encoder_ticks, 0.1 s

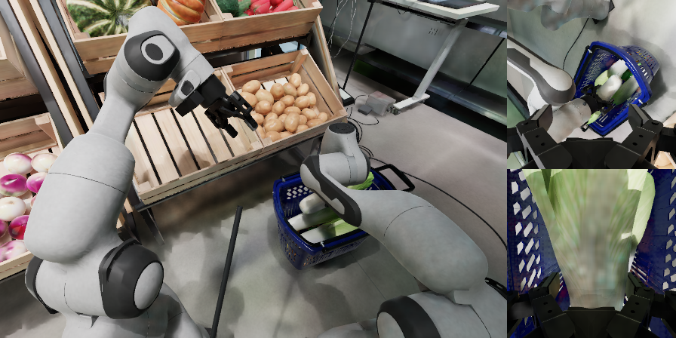R joints 15 -18 -5 -129 -6 112 32, 461 -194 356, 3 -7 -100, -90 -43 0, 72. L joints -44 -16 37 -83 -36 70 144, 399 96 688, -16 -66 -73, 43 62 -65, 85. Camera -106 41 1085, 68 4 -73, 8 -100 2
2217,1848,1989,583,1975,3322,2409,72,1551,1872,2472,1102,1644,2845,3687,85

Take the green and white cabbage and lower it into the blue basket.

2211,1880,1988,504,1971,3437,2417,32,1551,1872,2472,1102,1644,2845,3687,85
